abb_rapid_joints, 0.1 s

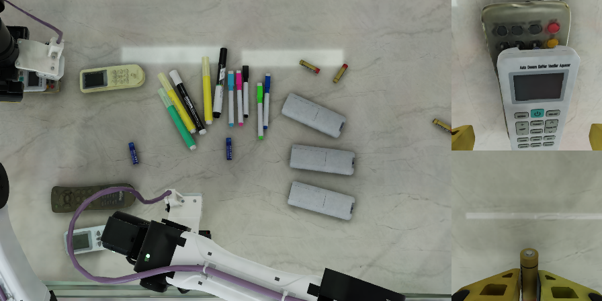R joints 72 124 95 -63 0 71, 128 75 33, -3 -4 -100, 1 -100 4, 10. L joints 8 136 123 -75 -11 98, 459 405 67, -2 20 -98, -100 -1 1, 74. Camera 151 -1 847, 20 1 -98, 0 -100 -1
T_ROB_R: MoveAbsJ [71.5,124.1,94.9,-63.1,-0.4,70.7], vmax, fine, tool0;
T_ROB_R: g_MoveTo 9.6;
T_ROB_L: MoveAbsJ [8.2,136.2,123.2,-75.3,-11.3,97.9], vmax, fine, tool0;
T_ROB_L: g_MoveTo 73.9;

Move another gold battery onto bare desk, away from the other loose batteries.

T_ROB_R: MoveAbsJ [71.9,126.4,96.8,-60.6,-0.1,71.6], vmax, fine, tool0;
T_ROB_R: g_MoveTo 4.7;
